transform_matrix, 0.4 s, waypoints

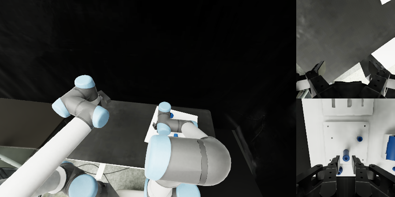R 403 -142 74, -1 0 -100, -27 -96 0, 25. L 335 247 307, 3 0 -100, -68 -74 -2, 85. Camera -127 -43 964, 70 1 -71, 3 -100 3
right matrix: 0.963 -0.269 -0.006 0.403 -0.269 -0.963 -0.002 -0.142 -0.005 0.003 -1.000 0.074; gripper: 0.025
left matrix: 0.736 -0.676 0.026 0.335 -0.676 -0.737 0.003 0.247 0.017 -0.020 -1.000 0.307; gripper: 0.085

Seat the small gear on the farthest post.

right matrix: 0.963 -0.269 -0.001 0.358 -0.269 -0.963 -0.003 -0.107 0.000 0.003 -1.000 0.063
left matrix: 0.736 -0.676 0.026 0.335 -0.676 -0.736 0.003 0.247 0.017 -0.020 -1.000 0.307
